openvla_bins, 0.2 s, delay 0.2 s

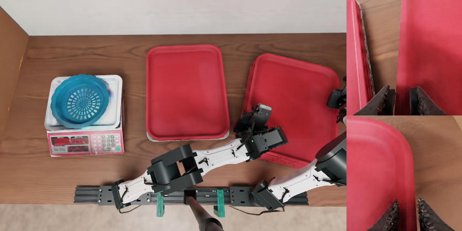R 658 -88 868, 32 -43 84, 94 21 -25, 15. L 286 -3 832, 17 -60 78, 95 32 4, 13. Camera 916, -2 -31 -95

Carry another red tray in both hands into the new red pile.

128 128 131 128 128 128 0 128 128 131 128 127 127 0
